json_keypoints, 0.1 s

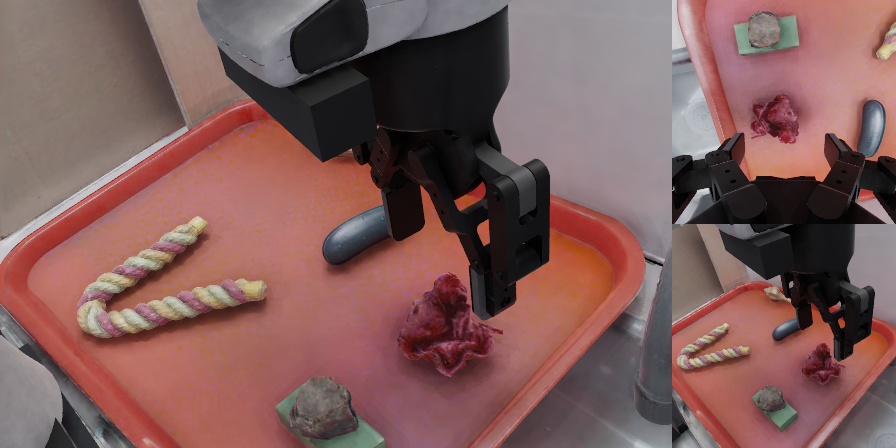R 272 -143 68, -2 4 -100, 15 99 4, 71. Camera 72 -393 362, 38 68 -62, 76 -61 -21
{"arm": {"points": [273.9, -148.6, 187.5, 264.7, -188.3, 65.8, 278.4, -98.2, 69.6]}}

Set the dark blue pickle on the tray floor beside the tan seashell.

{"arm": {"points": [288.0, -78.0, 196.0, 276.1, -109.4, 75.7, 289.0, -41.4, 76.6]}}
